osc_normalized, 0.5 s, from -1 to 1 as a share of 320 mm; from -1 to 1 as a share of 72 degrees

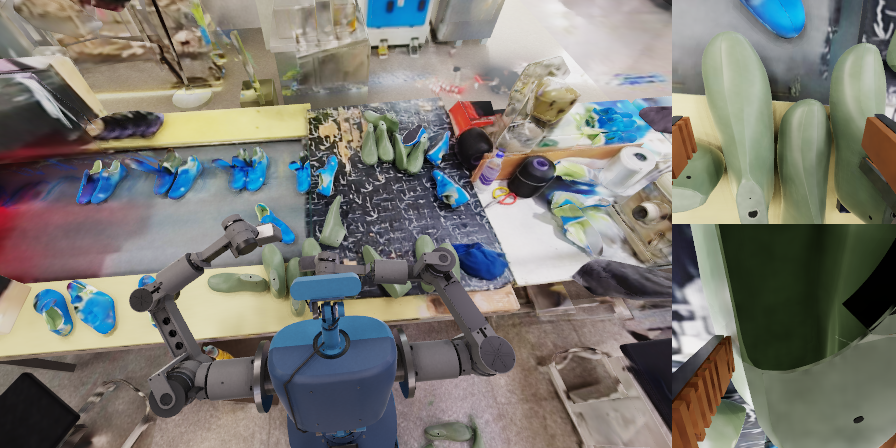R 395 54 72, 32 20 -92, -10 98 18, 44. L 453 208 188, 29 -13 -95, 9 -98 17, 68. Camera -81 -20 1138, 53 -2 -85, -8 -100 -3

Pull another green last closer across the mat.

[0.055, -0.063, 0.187, -0.001, 0.000, -0.001, 1.00, 0.000, 0.000, 0.000, 0.000, 0.000, 0.000, -1.00]
